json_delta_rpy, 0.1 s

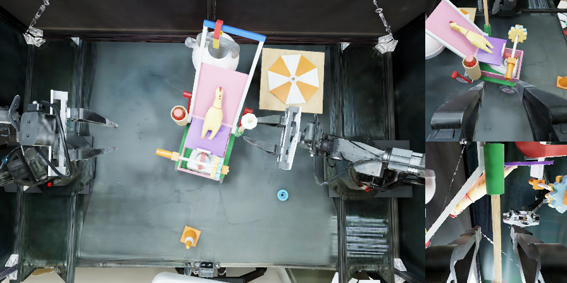R 90 -93 244, 19 98 3, -98 19 3, 33. L 60 199 334, 1 -87 -50, -100 -1 0, 36. Camera 11 3 855, 8 -1 -100, 1 -100 2

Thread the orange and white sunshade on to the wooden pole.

{"right": {"position": {"x": 15.8, "y": -11.0, "z": -4.8}, "rotation": {"roll": 0.1, "pitch": 6.2, "yaw": -3.6}, "grip": 0.57}}
